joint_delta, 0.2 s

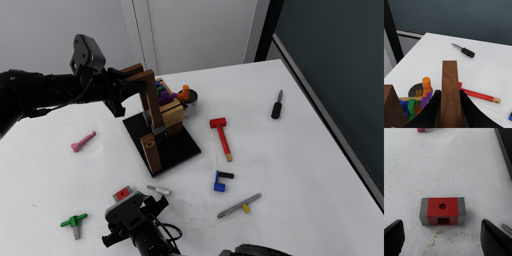R joints 67 122 -54 52 -43 -17, 298 78 38, 77 39 -50, 45 -89 0, 65. L joints -13 118 -103 -74 54 81, 479 2 279, 34 -88 -34, -93 -36 -1, 14. Camera 81 -54 646, 57 -9 -81, -16 -99 0

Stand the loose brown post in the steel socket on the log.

R500500500500500500501 L500498510494496505486
